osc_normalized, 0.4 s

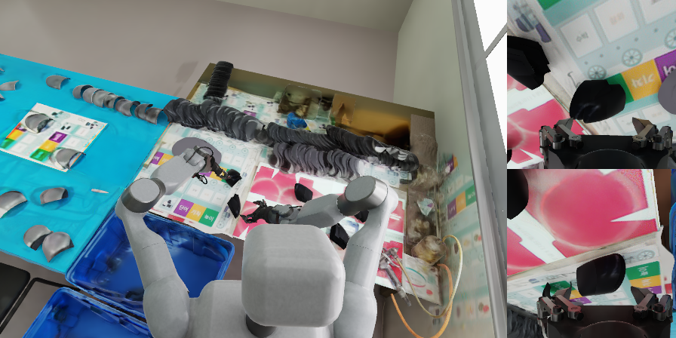R 513 53 112, 48 57 -66, -76 65 1, 89. L 705 174 130, 34 -36 -87, 72 69 -1, 89. Camera -88 24 1332, 56 0 -83, 2 -100 1

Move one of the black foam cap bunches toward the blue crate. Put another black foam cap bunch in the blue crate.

[0.026, 0.037, -0.012, 0.040, -0.037, 0.090, -1.00, 0.034, -0.004, -0.004, -0.009, -0.018, -0.106, -1.00]
